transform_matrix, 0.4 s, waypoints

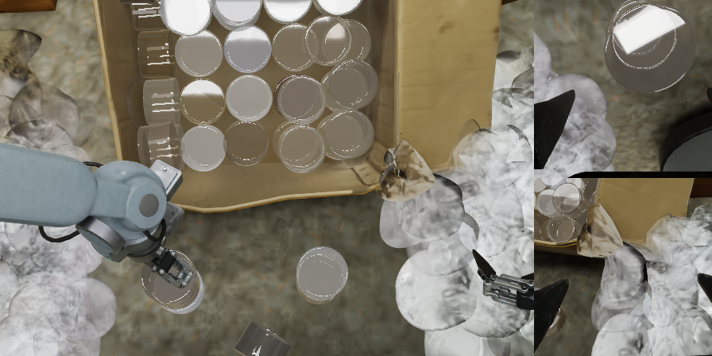R 295 -342 369, 77 20 -61, 26 -96 1, 101. L 283 188 239, -10 7 -99, -48 -88 -1, 101. Camera 103 4 1195, 33 0 -94, -1 -100 0
right matrix: 0.582 0.264 0.769 0.295 0.166 -0.965 0.205 -0.342 0.796 0.009 -0.605 0.369; gripper: 0.101
left matrix: 0.870 -0.482 -0.101 0.283 -0.477 -0.876 0.068 0.188 -0.122 -0.011 -0.992 0.239; gripper: 0.101

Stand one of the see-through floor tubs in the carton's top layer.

left matrix: 0.829 -0.505 -0.242 0.283 -0.485 -0.863 0.137 0.173 -0.278 0.004 -0.961 0.192
